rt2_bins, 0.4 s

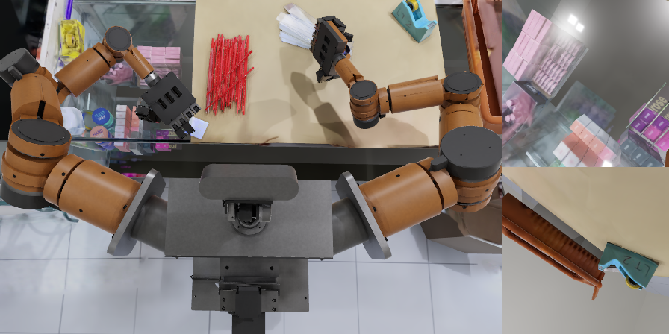R 545 -324 76, 24 -83 -50, -97 -18 -18, 28, tips -97 -78 145, -96 -114 149, -63 -118 143, -38 -90 41, -19 -109 34. L 286 286 28, 11 33 -94, -13 -93 -34, 69, tips -94 70 152, -115 139 150, -91 156 144, -36 90 43, -19 109 34. Camera -146 -6 1270, 22 1 -98, 1 -100 0

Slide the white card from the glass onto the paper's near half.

0 128 128 128 128 128 128 210 128 128 128 128 128 128 128 128 128 128 128 128 128 128 128 113 102 128 128 127 154 137 128 128 128 129 127 127 129 127 128 128 128 128 128 128 128
